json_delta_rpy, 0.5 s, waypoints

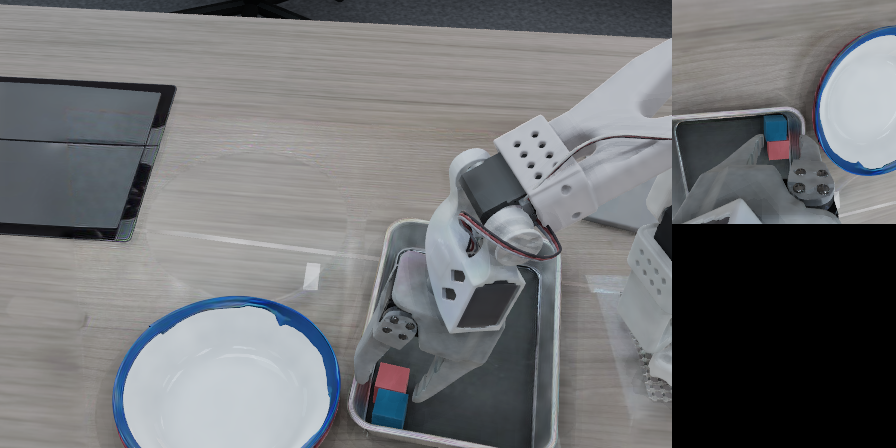R 201 73 48, 23 9 -97, 97 -13 22, 28. Camera 205 378 490, 7 -70 -71, -100 -10 0

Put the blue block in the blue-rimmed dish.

{"arm": {"position": {"x": -2.9, "y": -0.6, "z": -28.1}, "rotation": {"roll": -0.5, "pitch": 1.7, "yaw": -0.8}}}
